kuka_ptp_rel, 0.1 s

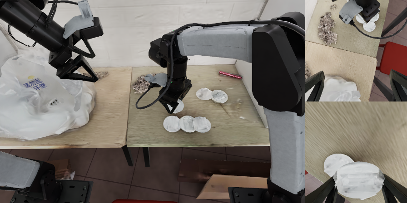R joints 40 122 96 -69 -1 -18, 295 -48 60, -7 -4 -100, 85 -52 -4, 66. L joints -8 81 88 -82 29 60, 259 183 266, 16 -51 -84, -95 -32 1, 97. Camera -86 5 552, 62 4 -78, 4 -100 -2

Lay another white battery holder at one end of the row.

R: PTP_REL {A1 2.28, A2 0.21, A3 -0.17, A4 0.75, A5 -0.04, A6 -3.82}
R: GRIP(55.3)
L: GRIP(98.2)
